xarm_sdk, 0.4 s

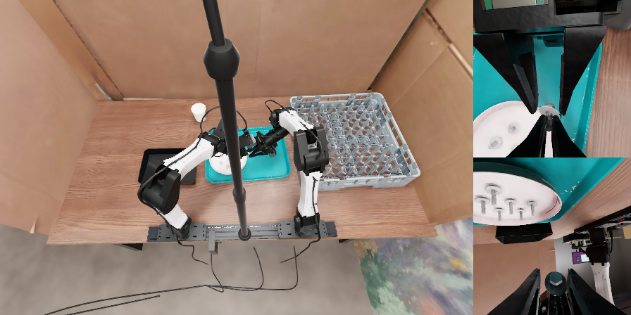R 311 -46 131, -32 78 -53, -94 -32 10, 22. L 302 -23 148, 20 -61 -77, -95 -32 0, 3. Camera -187 10 989, 49 0 -87, -2 -100 -2
right.set_servo_cartesian([311.4, -46.2, 130.7, 169.6, 57.1, -80.2])
right.set_gripper_position(213)
left.set_servo_cartesian([301.6, -22.9, 147.7, 179.7, -39.6, -71.4])
left.set_gripper_position(29)

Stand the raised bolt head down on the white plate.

right.set_servo_cartesian([312.5, -49.0, 131.1, 169.5, 57.4, -80.2])
right.set_gripper_position(237)
left.set_servo_cartesian([304.1, -22.7, 150.1, 180.1, -39.5, -71.2])
left.set_gripper_position(0)
